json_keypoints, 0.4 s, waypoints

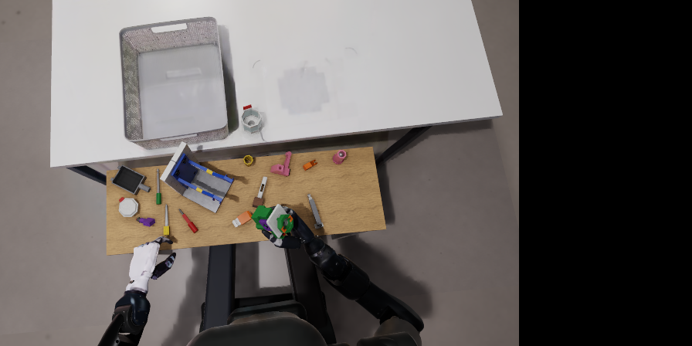R 281 -41 166, -4 75 66, 96 -15 23, 17, tips -54 92 159, -59 132 171, -48 91 112, -66 101 104, -85 106 97. L 277 223 -28, 21 -58 -79, 98 11 18, 24, tips -5 96 162, -6 147 169, 13 109 112, 26 107 111, 47 108 113. Camera 208 -24 1061, 22 -3 -97, -16 -99 -1
{"right": {"points": [285.2, -131.2, 87.1, 263.0, -38.1, 161.8, 298.2, -43.7, 170.2], "thumb": [-54.0, 92.2, 158.8], "index": [-58.6, 131.5, 170.6], "middle": [-48.0, 90.7, 112.0], "ring": [-65.8, 100.6, 103.9], "little": [-84.5, 105.7, 96.6]}, "left": {"points": [252.4, 292.0, 66.9, 299.0, 225.0, -23.9, 255.5, 220.3, -31.8], "thumb": [-4.7, 95.6, 162.3], "index": [-5.7, 147.0, 169.3], "middle": [12.7, 109.1, 112.4], "ring": [26.4, 106.5, 111.1], "little": [46.8, 108.4, 113.3]}}

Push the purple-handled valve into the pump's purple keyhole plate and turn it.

{"right": {"points": [285.4, -131.1, 87.0, 271.0, -39.4, 163.7, 290.3, -42.4, 168.3], "thumb": [-54.0, 92.3, 158.7], "index": [-58.5, 130.8, 170.3], "middle": [-48.0, 90.7, 111.9]}, "left": {"points": [262.3, 279.8, 69.3, 327.8, 254.0, -31.2, 280.3, 251.4, -48.7], "thumb": [-4.7, 95.8, 162.3], "index": [-5.7, 146.7, 169.3]}}
